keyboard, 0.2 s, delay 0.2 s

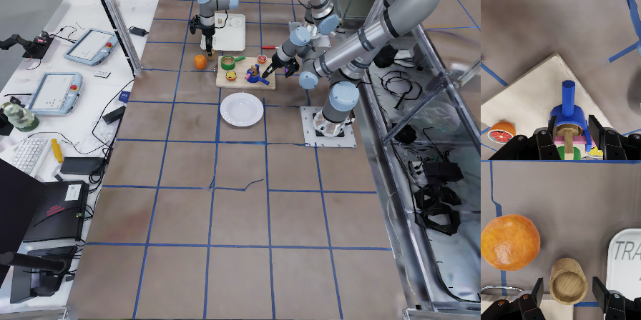R -144 942 1233, 0 100 1, 0 -1 100, 62. L 167 902 1013, -36 90 26, -59 0 -81, 41. Camera 1000, 3 88 48, 100 -3 0

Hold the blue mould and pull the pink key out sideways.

R> d15 r5 s16 e9 x1
